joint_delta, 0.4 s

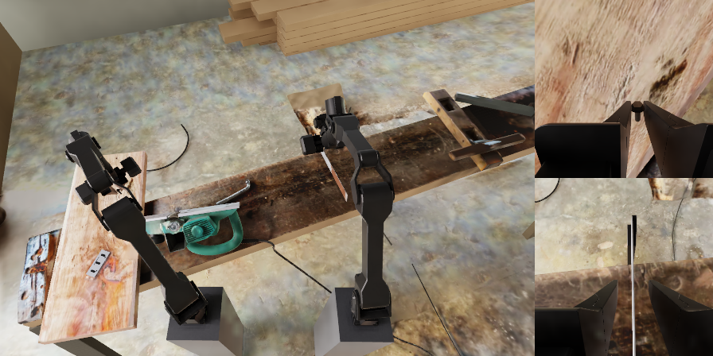R joints 6 129 105 -39 -4 -6, 539 -158 59, 44 12 -89, 24 -97 -1, 29. L joints 39 126 108 -65 0 -2, 354 517 67, 10 7 -99, 65 -76 1, 9. Camera -183 3 947, 55 3 -83, 1 -100 -3

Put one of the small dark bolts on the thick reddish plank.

R501530523507499500501 L497522531490498494491
